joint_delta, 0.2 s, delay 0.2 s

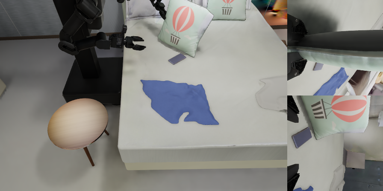R joints 45 -14 -7 -149 -13 23 0, 378 -229 228, 96 15 -24, 16 -99 3, 82. L joints -34 40 -16 -88 42 55 -44, 571 192 202, 44 -76 -48, -67 -63 40, 20. Camera 400 -1508 1110, -3 65 -76, 100 0 -5

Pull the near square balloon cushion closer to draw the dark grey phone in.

R422434512531445572468500 L622436673495620570629480
